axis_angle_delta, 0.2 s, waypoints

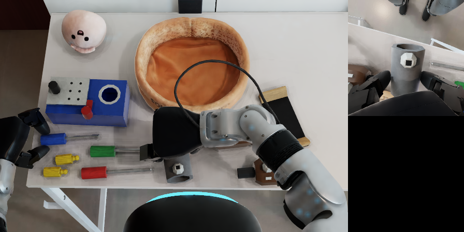R 281 34 44, 3 -1 -100, -27 96 -2, 47, tips -17 57 128, -18 113 126, -50 44 58. L 311 293 15, 25 -42 -87, 96 -3 29, 20, tips 8 71 122, 10 98 129, 46 41 54. Camera 1 3 849, 40 4 -92, 3 -100 -3

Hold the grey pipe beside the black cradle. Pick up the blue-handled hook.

right position: 0.3 -0.7 3.8; rotation: 0.33 0.37 -0.87 18.8; gripper: 0.0; thumb: 0.0 0.0 0.0
left position: 0.0 -0.2 0.0; rotation: -0.56 0.78 -0.28 0.7; gripper: 0.8; index: 0.0 0.0 0.0
